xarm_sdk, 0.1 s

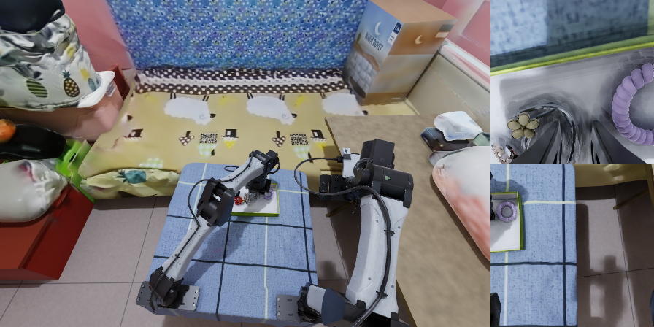R 273 -277 328, 49 -1 -87, 0 -100 1, 98. L 425 -49 17, 1 0 -100, -13 -99 0, 22. Camera -93 -17 869, 63 3 -78, 8 -100 2
right.set_servo_cartesian([273.2, -277.1, 327.7, 179.5, -29.6, 0.3])
right.set_gripper_position(850)
left.set_servo_cartesian([425.5, -48.6, 17.4, -180.0, -0.6, -7.5])
left.set_gripper_position(190)

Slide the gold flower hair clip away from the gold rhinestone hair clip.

right.set_servo_cartesian([273.2, -277.1, 327.9, 179.5, -29.7, 0.3])
left.set_gripper_position(137)
